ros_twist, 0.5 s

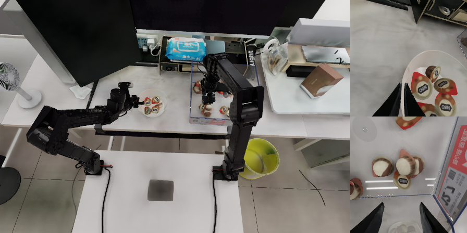R 337 -191 94, -11 10 -99, -99 -2 11, 50. L 346 148 57, 73 -35 -59, -19 -93 32, 5. Camera -177 -49 890, 46 0 -89, 4 -100 2

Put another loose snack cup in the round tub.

right_twist: {linear: {x: -0.001, y: 0.001, z: -0.023}, angular: {x: 0.00, y: 0.01, z: -0.02}}
right_gripper: {position: 0.050}
left_twist: {linear: {x: 0.000, y: 0.000, z: 0.000}, angular: {x: 0.00, y: 0.00, z: 0.00}}
left_gripper: {position: 0.000}
